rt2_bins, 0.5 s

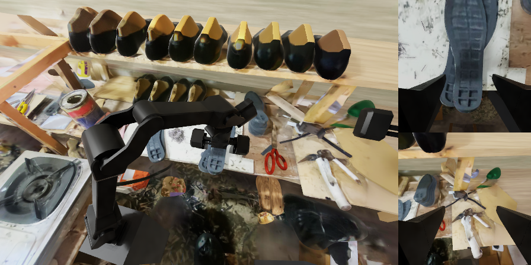R 354 -319 274, 74 -3 -67, -2 -100 1, 86. L 329 55 61, 20 1 -98, 7 -100 0, 79. Camera 3 36 591, 58 16 -80, 26 -97 -1

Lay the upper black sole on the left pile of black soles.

0 128 128 128 128 128 128 0 128 128 113 127 128 128 126
